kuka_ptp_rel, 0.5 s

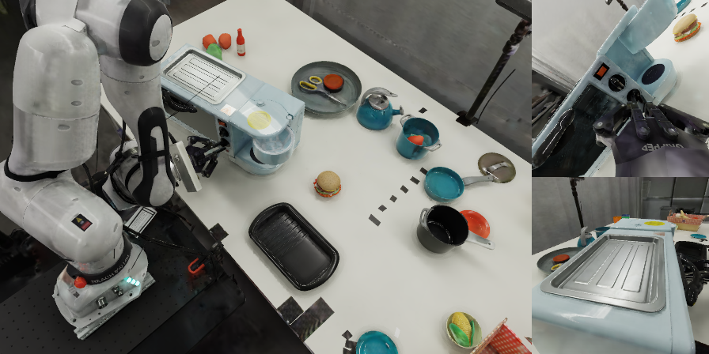R joints 16 33 15 -164 -150 85 50, 409 114 91, 97 -1 -24, -19 -66 -73, 14. Camera 78 -449 971, 35 38 -86, 74 -68 0

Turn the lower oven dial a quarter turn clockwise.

PTP_REL {A1 -0.73, A2 1.48, A3 0.93, A4 0.45, A5 0.72, A6 -2.19, A7 21.95}
GRIP(0.0)
